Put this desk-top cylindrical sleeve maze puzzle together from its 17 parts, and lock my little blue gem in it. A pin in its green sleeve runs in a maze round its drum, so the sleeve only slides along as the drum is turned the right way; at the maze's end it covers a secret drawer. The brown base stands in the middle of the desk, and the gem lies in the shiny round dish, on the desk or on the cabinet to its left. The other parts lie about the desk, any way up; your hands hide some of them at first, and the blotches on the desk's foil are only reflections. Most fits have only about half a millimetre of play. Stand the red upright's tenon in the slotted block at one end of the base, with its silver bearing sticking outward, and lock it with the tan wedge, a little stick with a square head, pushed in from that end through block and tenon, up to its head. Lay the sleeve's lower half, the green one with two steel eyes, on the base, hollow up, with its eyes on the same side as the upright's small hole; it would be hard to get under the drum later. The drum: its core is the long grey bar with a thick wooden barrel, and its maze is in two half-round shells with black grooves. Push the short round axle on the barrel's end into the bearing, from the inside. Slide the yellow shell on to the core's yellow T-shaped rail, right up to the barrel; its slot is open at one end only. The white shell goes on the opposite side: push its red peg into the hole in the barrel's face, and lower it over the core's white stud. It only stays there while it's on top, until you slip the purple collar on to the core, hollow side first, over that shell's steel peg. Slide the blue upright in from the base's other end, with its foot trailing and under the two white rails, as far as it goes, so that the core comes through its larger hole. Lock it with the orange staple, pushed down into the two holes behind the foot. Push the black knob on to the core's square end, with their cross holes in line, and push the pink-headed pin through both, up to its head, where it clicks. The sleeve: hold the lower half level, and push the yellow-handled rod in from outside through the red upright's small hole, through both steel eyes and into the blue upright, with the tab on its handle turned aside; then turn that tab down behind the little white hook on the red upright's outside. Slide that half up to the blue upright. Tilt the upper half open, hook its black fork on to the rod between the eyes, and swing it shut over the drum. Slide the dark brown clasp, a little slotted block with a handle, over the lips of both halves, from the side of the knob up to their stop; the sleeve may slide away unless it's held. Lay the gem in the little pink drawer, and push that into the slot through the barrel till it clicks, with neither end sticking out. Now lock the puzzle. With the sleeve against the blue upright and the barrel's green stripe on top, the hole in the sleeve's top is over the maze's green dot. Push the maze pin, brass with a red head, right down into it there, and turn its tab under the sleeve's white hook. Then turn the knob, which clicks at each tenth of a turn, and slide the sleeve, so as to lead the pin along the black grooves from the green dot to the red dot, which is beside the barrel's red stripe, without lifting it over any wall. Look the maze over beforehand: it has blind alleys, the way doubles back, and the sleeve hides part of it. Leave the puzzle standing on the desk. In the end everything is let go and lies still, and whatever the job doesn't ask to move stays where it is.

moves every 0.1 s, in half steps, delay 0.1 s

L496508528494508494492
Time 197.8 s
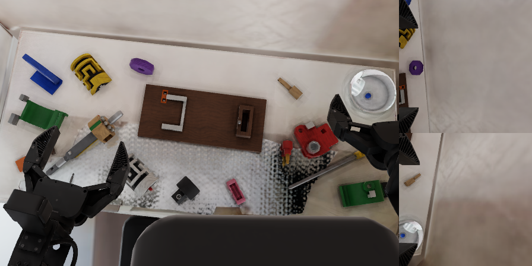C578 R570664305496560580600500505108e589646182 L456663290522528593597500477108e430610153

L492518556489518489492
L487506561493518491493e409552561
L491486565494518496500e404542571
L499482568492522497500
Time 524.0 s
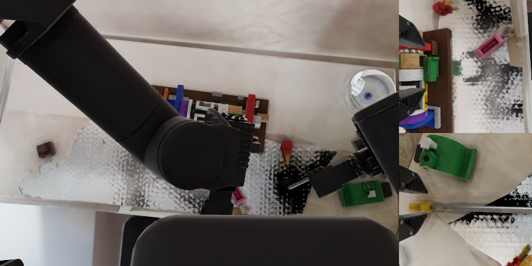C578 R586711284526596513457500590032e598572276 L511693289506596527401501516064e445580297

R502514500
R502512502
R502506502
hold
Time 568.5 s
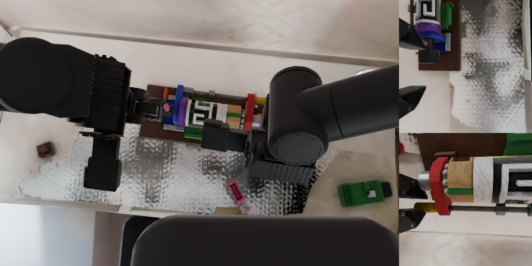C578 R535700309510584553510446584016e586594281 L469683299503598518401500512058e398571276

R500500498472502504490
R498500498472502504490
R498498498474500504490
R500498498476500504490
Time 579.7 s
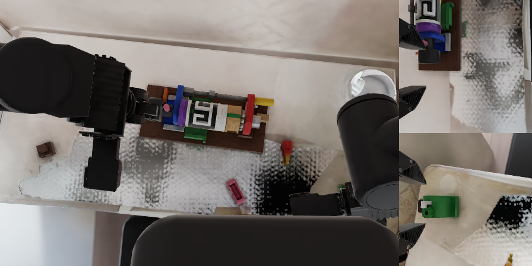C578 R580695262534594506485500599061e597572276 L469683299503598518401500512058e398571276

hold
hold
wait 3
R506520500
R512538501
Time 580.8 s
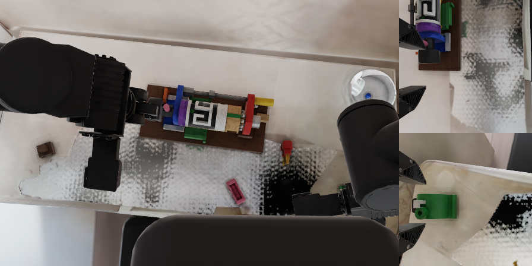C578 R582702263534594506484499599061e597576277 L469683299503598518401500512058e398571276

R510522499
R506514496
R506512496
R506512498
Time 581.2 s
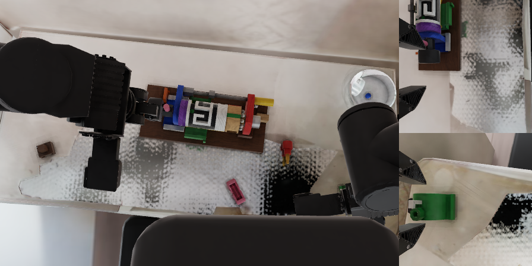C578 R583705263534594506484499599061e597578277 L469683299503598518401500512058e398571276

R508514499
R506516498
R506512498
R504506498
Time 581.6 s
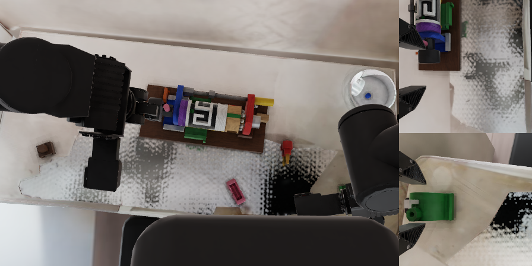C578 R584707263534594506485499599061e597579277 L469683299503598518401500512058e398571276

R502504498
R500502498500500500460
R500502498500500500460
R502502498500500500460
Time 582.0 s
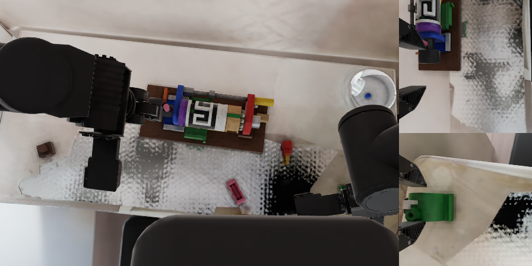C578 R585708263534594506485499599048e597580277 L469683299503598518401500512058e398571276

R502502498498500500460
R502502498498500500460
R502502498500500498460
hold
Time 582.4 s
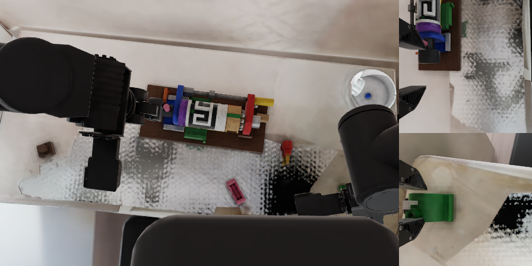C578 R585708263534594506484500599044e597580277 L469683299503598518401500512058e398571276

hold
hold
hold
R498458498
R494414498
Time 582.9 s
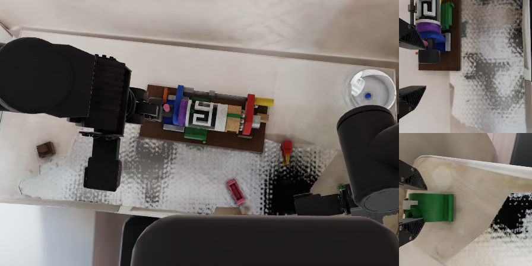C578 R585705262535593505484501599044e597576277 L469683299503598518401500512058e398571276

R470396518502494504490
R455400531503490508490
R443406540503486510490
R436412543503482510490
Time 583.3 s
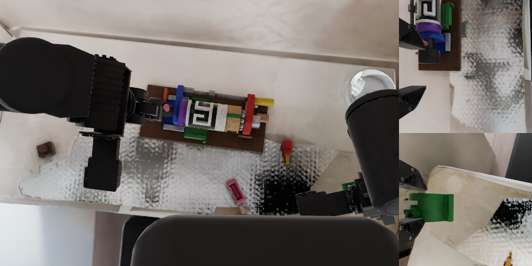C578 R579688264532595505480502598044e597563274 L469683299503598518401500512058e398571276

R434436547505480510490e475428482
R434456543503480508490e473448490
R441468535501482508490
R435480537501482510490
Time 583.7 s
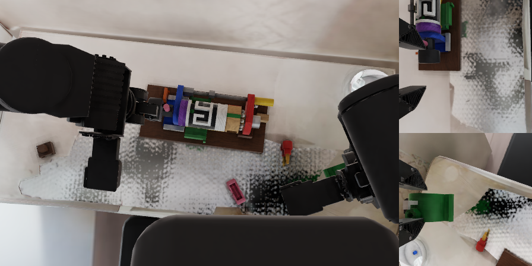C578 R565676272524597510466499594044e593550271 L469683299503598518401500512058e398571276

R435492537501482510490
R433496539501482510490
R433498537501482510490
R433498537501482510490
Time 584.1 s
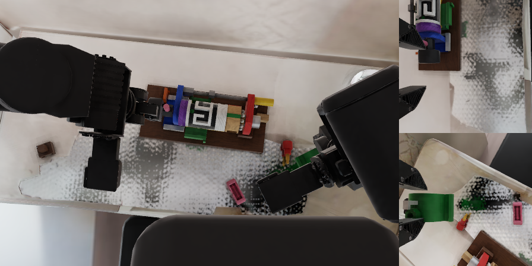C578 R553675278517598512455497589044e590547271 L469683299503598518401500512058e398571276

R435500535499482508490e469488508
R435500537499482508490e471492508
R435498539501482510490
R435498537501482510490
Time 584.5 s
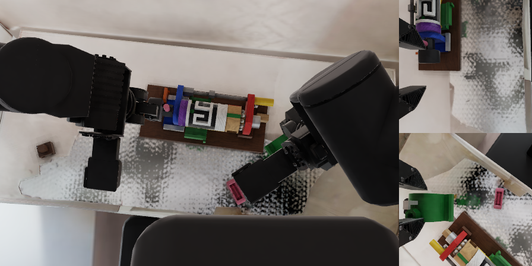C578 R540675284508599513444494582044e584546273 L469683299503598518401500512058e398571276

R435500535499482510490
R433502535499482510490
R437502535499484510490
R437506535499484508490
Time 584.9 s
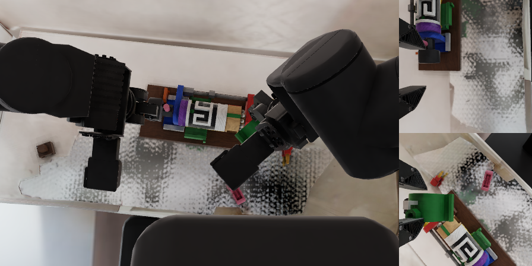C578 R526674291499599513433490574044e581547274 L469683299503598518401500512058e398571276

R435508535499482508490e490532519
R437510531499484510490e496538520
R459508517497492508490
R469508516500494506490
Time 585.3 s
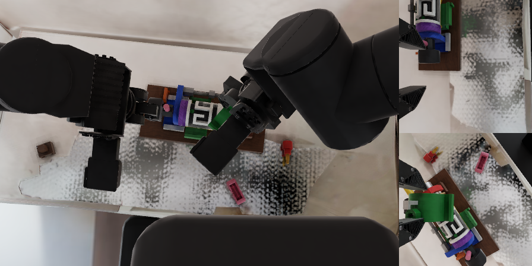C578 R515676297493599512426486566044e578551277 L469683299503598518401500512058e398571276

R467510515500492506490
R469510516500492504490e503532512
R475508514500494504490e507532513
R477508508498496506490
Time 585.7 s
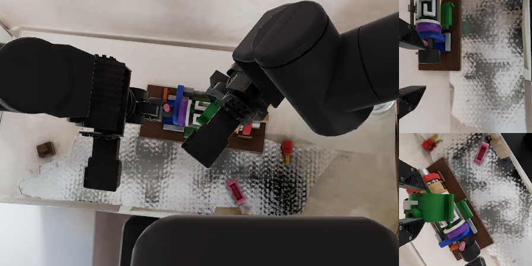C578 R509677300489599511422485561044e577555279 L469683299503598518401500512058e398571276

R483506509
R485504509500498502490
R483504507e507524507
R485504507500496502490e511528507
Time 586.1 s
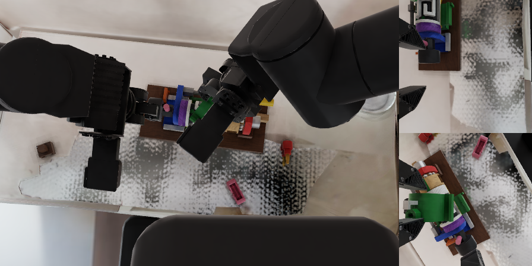C578 R506678302487599511421484559044e577558280 L469683299503598518401500512058e398571276

R485504507
R490502505
R494500504
Re508508501
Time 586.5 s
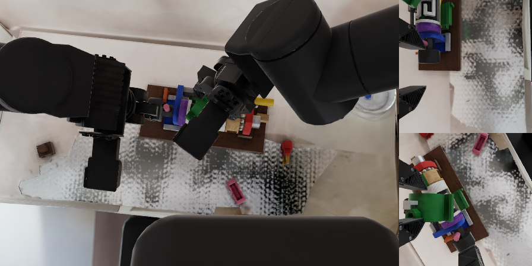C578 R504679303487599510420483558044e578561281 L469683299503598518401500512058e398571276

hold
hold
hold
hold
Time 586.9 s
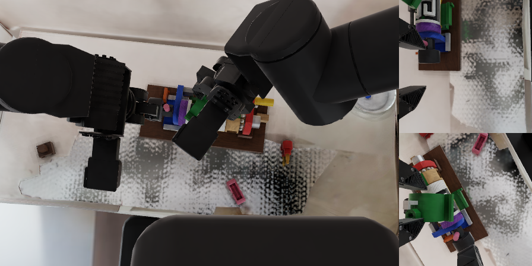C578 R504679303486599510420483558044e579562281 L469683299503598518401500512058e397571276

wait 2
L500492498510514503500
L502486496520526506500
L503482488522532506500
L503482488522532504500
L503482488522530504500
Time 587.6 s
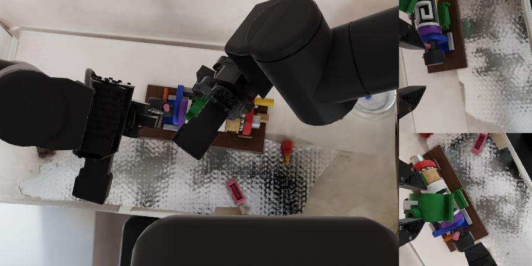C578 R504679303486599510420483558044e579562281 L470680299504595531405495530058e397570275

L507484487524528502500
L513484485526528500500
L516486481526526500500
L522490478526522496500
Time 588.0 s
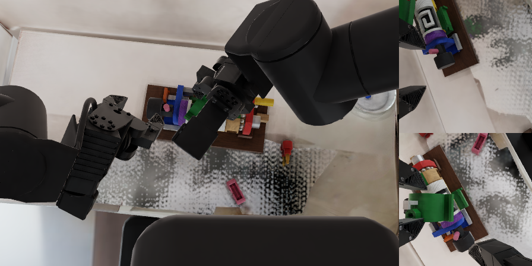C578 R504679303486599510420483558044e579562281 L472676298511587547413485547058e394571272

L528492476527522492500
L534496471525518488500
L541498469525516486500
L545504465523512484500
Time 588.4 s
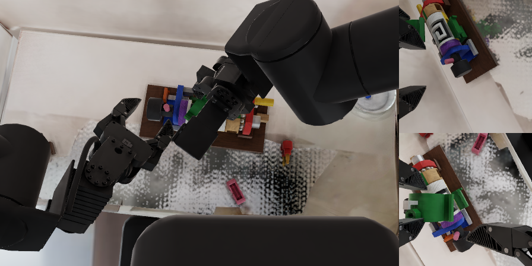C578 R504679303486599510420483558044e579562281 L479672296525573563420479556058e393579272

L543508467517508483500
L534512473511506487500
L530506482511504489500
L525504486509504491500
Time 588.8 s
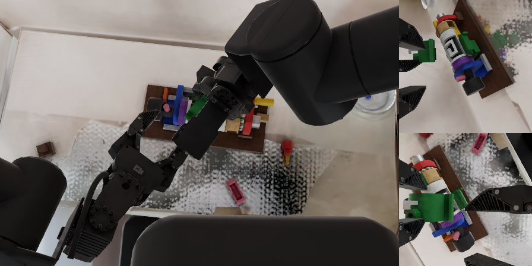C578 R504679303486599510420483558044e579562281 L487672291536560571421480557058e396590275

L521506488507502493500
L517504491505502492500
L515502491505502492500
L515502493504502494500e517516511
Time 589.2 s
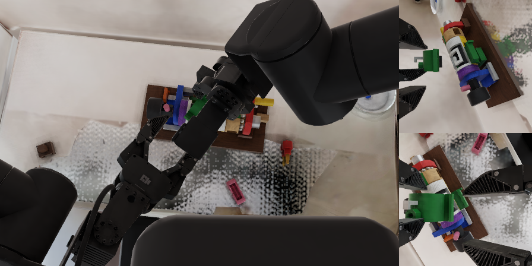C578 R504679303486599510420483558044e579562281 L492672289541553574420482558058e398596276

L515502493504502494500e519518514
L515502493504502494500
L506504494
hold
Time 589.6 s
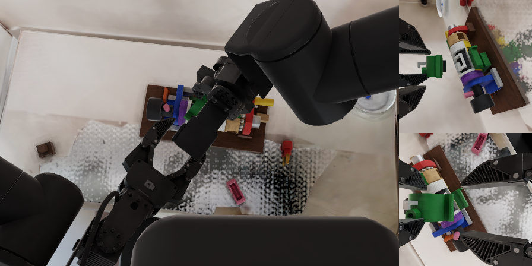C578 R504679303486599510420483558044e579562281 L494672288544550575420483558058e401599277

hold
hold
L509510519
L518520532
L519520534
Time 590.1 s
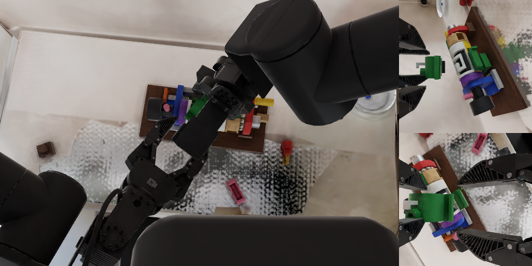C578 R504679303486599510420483558044e579562281 L495673290544550575420483558058e402600278

L513512519
L509510517
L511512515
L511510515
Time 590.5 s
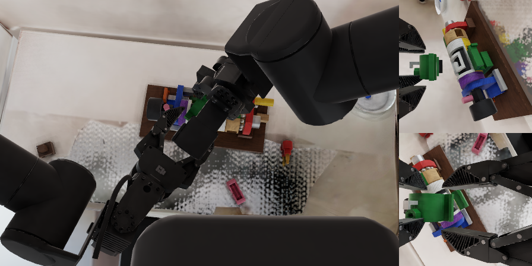C578 R504679303486599510420483558044e579562281 L498676295544550575420483558058e404600280

L506506506
L504506506
L505508508
L507508511
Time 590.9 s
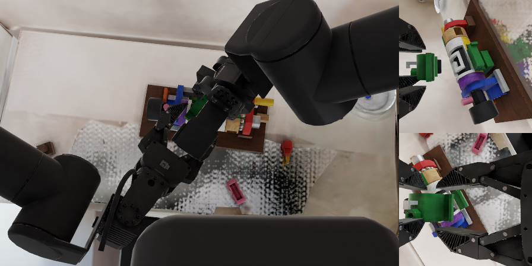C578 R504679303486599510420483558044e579562281 L499677297544550575420483558058e406601281

L507508511
L505508508
L504504504
hold
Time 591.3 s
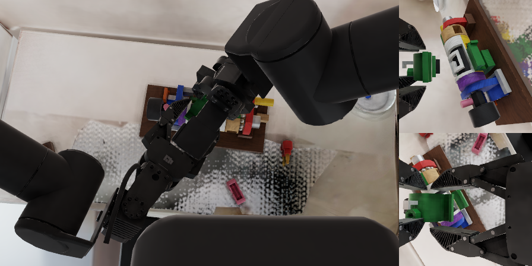C578 R504679303486599510420483558044e579562281 L500679299544550575420483558058e407601281

L500502498500502500460
L500502498500502500460
L498502500500500500460
L498502500500500500460
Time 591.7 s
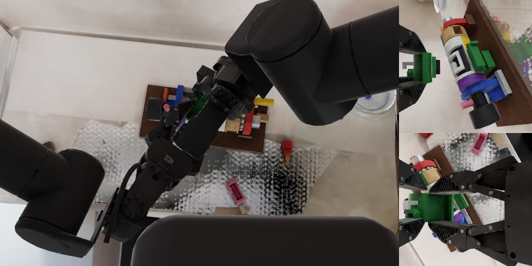C578 R504679303486599510420483558044e579562281 L500679299544549575421483558043e407601281

L498502500500500500460
L498502500500500500460
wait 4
R500500500500498502514
R500500500500498502514
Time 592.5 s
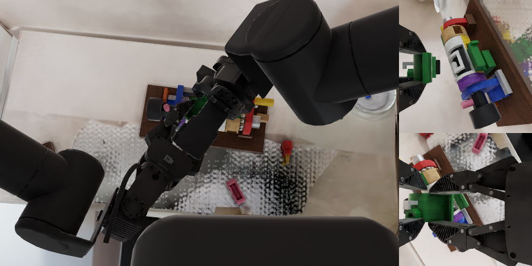C578 R504679303486598510420483558044e579562281 L500678299545549575421483558043e407601281

R500500500500500500512
R502502500500500498505
hold
hold
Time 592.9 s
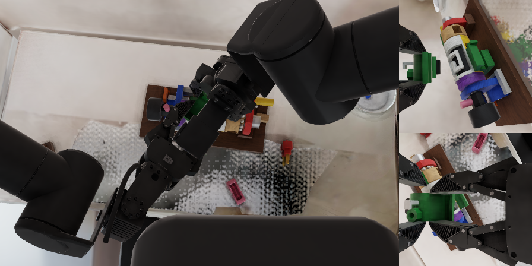C578 R503679303486598510420482558056e580561281 L500679299544549575421483558043e407602281

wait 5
R506472496500500500505
R509442493500500500505
R506428494
R526454482502496502500
R547482466502494502500
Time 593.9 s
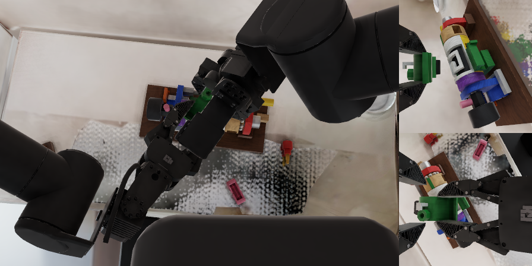C578 R506670301486599510420483557060e583556278 L500679299544549575421483558043e407602281

R543498467
R539514469502492500500
R543530467504486500500
R547536462500488498500
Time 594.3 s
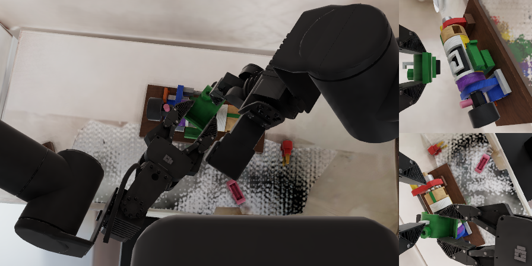C578 R514671295485598511417481552060e590554274 L500679299544549575421483558043e407602281

R545542465502482498500
R541546467506472498500
R543550467506468496500 L500496506486492503490
R536546473506468496500 L499492510471482506490
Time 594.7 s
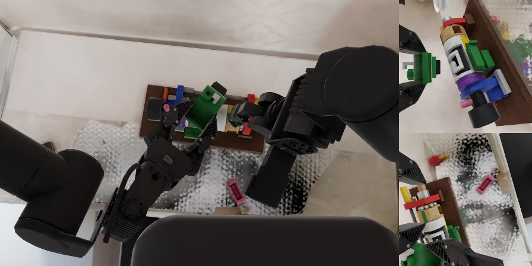C578 R523680289483598513408480533060e593554273 L499680299541554573419485557043e407600282

R532546472506468496500 L507476519472480504490
R532546472504468498500 L509476519472482504490
R522528480500482498500 L506476521472482504490
R513512493 L506474523472480504490
